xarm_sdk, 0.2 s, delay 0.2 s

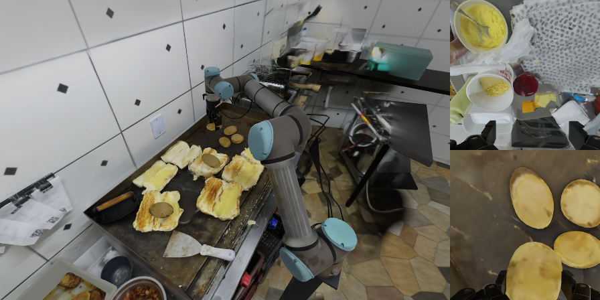R 722 -793 232, -1 0 -100, -88 47 1, 68. L 377 575 431, 51 0 -86, -3 100 -1, 87. Camera 147 8 904, 40 -64 -65, -85 -53 1
right.set_servo_cartesian([722.1, -793.3, 231.7, 179.6, -0.2, -118.0])
right.set_gripper_position(660)
left.set_servo_cartesian([377.2, 574.8, 430.7, -179.2, 30.4, -178.1])
left.set_gripper_position(845)

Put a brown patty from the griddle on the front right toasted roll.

right.set_servo_cartesian([603.5, -717.2, 246.8, 179.6, -0.2, -115.4])
right.set_gripper_position(662)
